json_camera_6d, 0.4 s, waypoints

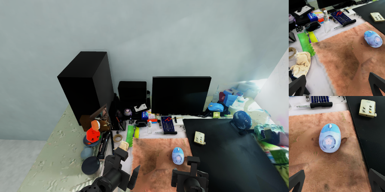R 181 326 612, 10 -2 99, 99 8 -10, 90. L -64 270 577, 42 -10 90, 87 32 -37, 89. Base. Head 0 40. Camera 742, 0 -77 -64
{"right": {"position": [0.181, 0.326, 0.612], "rotation": [0.081, -0.996, -0.030, 0.992, 0.083, -0.099], "gripper": 0.090}, "left": {"position": [-0.064, 0.270, 0.577], "rotation": [0.249, -0.942, -0.223, 0.871, 0.319, -0.374], "gripper": 0.089}, "base": [0.000, 0.000, 0.000], "head": [0.000, 0.697]}

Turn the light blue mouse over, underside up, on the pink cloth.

{"right": {"position": [0.181, 0.327, 0.612], "rotation": [0.081, -0.996, -0.029, 0.992, 0.084, -0.099], "gripper": 0.089}, "left": {"position": [-0.064, 0.270, 0.577], "rotation": [0.249, -0.942, -0.223, 0.871, 0.319, -0.375], "gripper": 0.089}, "base": [0.019, 0.005, 0.000], "head": [0.000, 0.697]}
